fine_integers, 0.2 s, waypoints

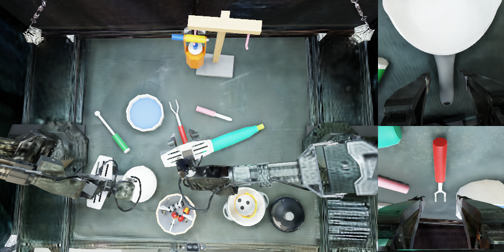R 59 38 70, 54 18 -82, -31 95 0, 42. L -87 269 34, -2 -9 -100, -98 20 0, 42. Camera -3 -5 843, 11 3 -99, 1 -100 -3
5874,3799,7006,-3918,25059,1297,4229,-8733,26876,3395,19397,-23781,871,4159

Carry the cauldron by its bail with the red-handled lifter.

6233,3868,4707,-3903,25061,1276,4190,-8744,26921,4421,19383,-23784,875,4198
